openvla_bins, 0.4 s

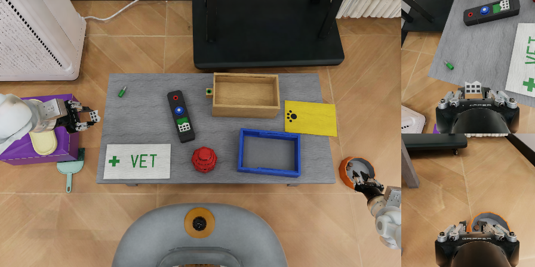R 599 148 1078, 12 -43 89, 99 11 -8, 26. L -337 -53 889, 28 -7 96, 28 96 -1, 35. Camera 1198, 0 -34 -94

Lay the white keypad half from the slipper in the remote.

150 145 155 112 128 149 63 145 127 129 125 128 154 0
